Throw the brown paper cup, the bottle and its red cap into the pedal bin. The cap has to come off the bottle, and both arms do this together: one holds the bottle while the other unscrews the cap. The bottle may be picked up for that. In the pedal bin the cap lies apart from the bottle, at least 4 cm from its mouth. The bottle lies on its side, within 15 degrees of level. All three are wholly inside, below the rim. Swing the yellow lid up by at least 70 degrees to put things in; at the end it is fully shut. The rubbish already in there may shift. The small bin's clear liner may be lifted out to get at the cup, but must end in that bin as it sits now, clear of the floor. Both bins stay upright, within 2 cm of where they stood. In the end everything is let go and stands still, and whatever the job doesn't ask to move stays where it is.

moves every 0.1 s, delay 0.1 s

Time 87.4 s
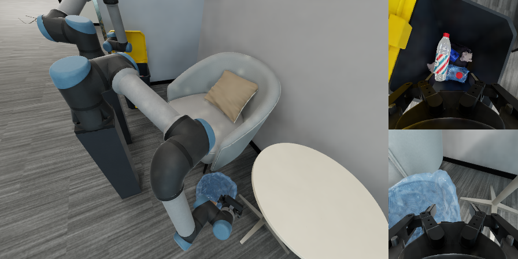C547 R581737330543564563582501443075 L342699634521598508561493421077

R502518504500496500495
R501515503500498500493
R501512503499498500495
R501509502499499500493
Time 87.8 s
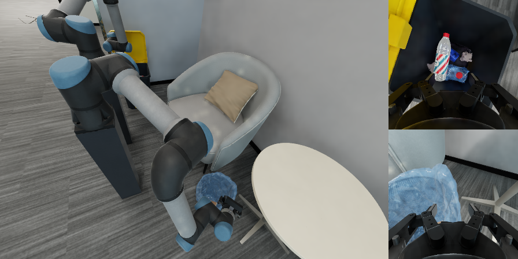C547 R582741331542564564584501445070 L342699634521598508561493421077

R501507502499499500494
R500505501500500500481
R500504501500500500483
R500502501500500500460
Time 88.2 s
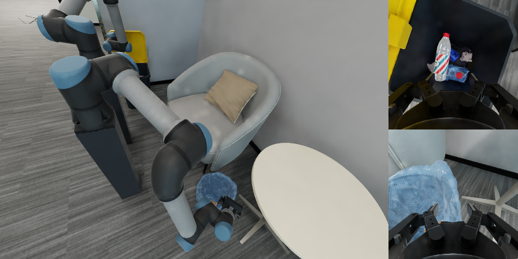C547 R582742331541564564584500446064 L342699634521598508561493421077

R500501501500500500460
R500501501500500500460
R500500501500500500460
R500500501500500500460
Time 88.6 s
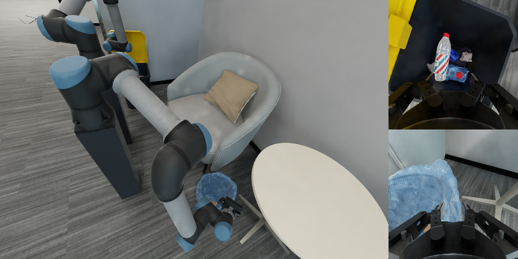C547 R582743331542564564584500445034 L342699634521598508561493421077

R500500501500500500466
R500500500500500500466
R500500500500500500466
hold
